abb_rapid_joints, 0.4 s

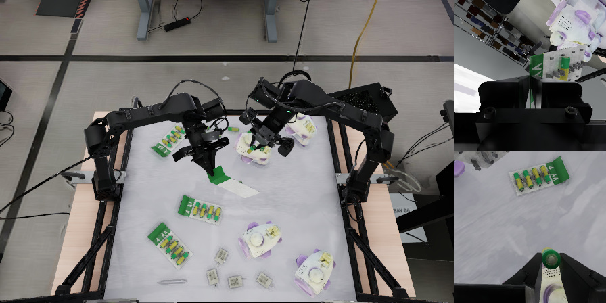R joints -22 102 108 -76 -23 -75, 89 -72 268, -25 44 -86, 58 78 23, 13. L joints 23 109 98 -74 73 50, -8 59 283, -87 -40 -28, 49 -69 -54, 1. Camera -287 16 1031, 42 0 -91, 1 -100 1
T_ROB_R: MoveAbsJ [-22.2,102.3,108.1,-75.7,-23.0,-74.8], vmax, fine, tool0;
T_ROB_R: g_MoveTo 13.2;
T_ROB_L: MoveAbsJ [23.4,109.3,98.3,-74.5,73.3,50.3], vmax, fine, tool0;
T_ROB_L: g_MoveTo 1.4;

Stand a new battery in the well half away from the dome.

T_ROB_R: MoveAbsJ [-29.4,98.0,92.0,-72.2,-18.3,-57.4], vmax, fine, tool0;
T_ROB_R: g_MoveTo 0.0;
T_ROB_L: g_MoveTo 0.0;
